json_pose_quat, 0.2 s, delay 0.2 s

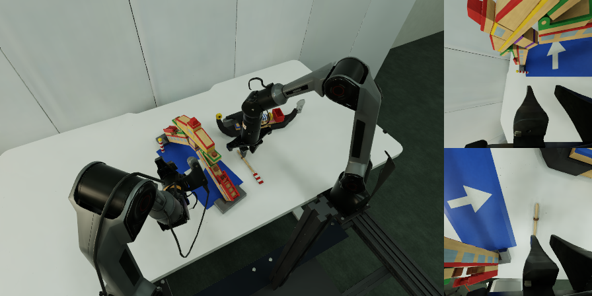R 289 -150 71, 3 0 -100, 1 -100 0, 29. L 293 117 130, 83 -26 -49, -54 -17 -82, 45. Camera -179 207 804, 55 -30 -78, -48 -88 0
{"right": {"position": [0.289, -0.150, 0.071], "rotation": [0.002, -1.000, -0.003, -0.013], "gripper": 0.029}, "left": {"position": [0.293, 0.117, 0.130], "rotation": [0.229, -0.619, 0.602, -0.449], "gripper": 0.045}}

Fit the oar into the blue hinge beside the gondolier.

{"right": {"position": [0.289, -0.151, 0.065], "rotation": [-0.002, -1.000, -0.009, -0.013], "gripper": 0.030}, "left": {"position": [0.288, 0.119, 0.118], "rotation": [0.227, -0.619, 0.617, -0.429]}}
